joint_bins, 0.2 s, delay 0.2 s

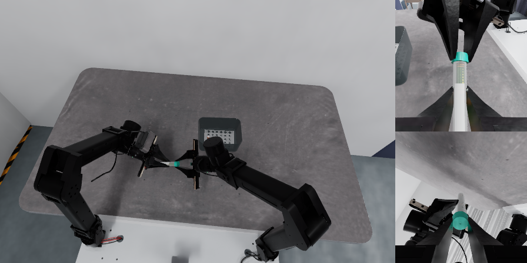R joints 40 86 48 1 -31 126, 250 30 141, 16 84 -51, -89 -9 -44, 20. L joints -13 99 58 -40 64 81, 261 76 114, -16 -89 -42, -98 18 -1, 16. Camera -113 -47 942, 54 2 -84, 7 -100 3

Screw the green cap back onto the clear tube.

128 129 129 126 130 128 99 128 129 129 126 129 130 0
